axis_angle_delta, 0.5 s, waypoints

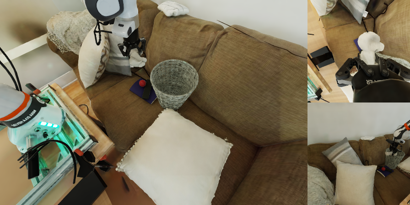R 517 -75 323, -3 15 -99, 91 -41 -8, 57. Camera 222 -531 719, 31 39 -87, 65 -75 -10

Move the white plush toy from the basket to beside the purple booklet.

position: -2.5 6.5 -3.0; rotation: -0.07 -0.15 -0.99 8.9; gripper: 1.6
